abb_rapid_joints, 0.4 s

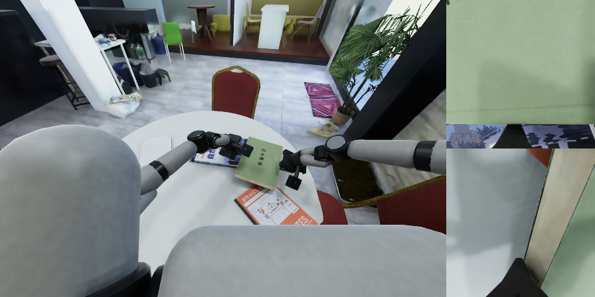R joints -49 58 -74 -95 -62 -22 -20, 473 -184 43, 33 31 -89, 19 90 39, 0. L joints -22 29 -38 -97 -38 -7 -58, 540 -11 58, 19 -54 -82, -75 46 -48, 0. Torso joints 580. Base. Camera 64 60 590, 69 0 -72, 0 -100 0
T_ROB_R: MoveAbsJ [-49.3,58.3,-73.8,-95.3,-61.6,-21.7,-20.0], vmax, fine, tool0;
T_ROB_R: g_MoveTo 0.0;
T_ROB_L: MoveAbsJ [-22.0,28.6,-37.9,-96.6,-37.6,-6.7,-58.2], vmax, fine, tool0;
T_ROB_L: g_MoveTo 0.0;
Set_torso [579.8];
Set_base [0.0,0.0,0.0];

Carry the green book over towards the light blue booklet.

T_ROB_R: MoveAbsJ [-49.5,57.3,-75.8,-99.5,-62.8,-20.0,-22.5], vmax, fine, tool0;
T_ROB_L: MoveAbsJ [-17.9,39.8,-37.9,-108.0,-34.8,-1.7,-55.2], vmax, fine, tool0;
Set_base [0.0,0.0,0.1];
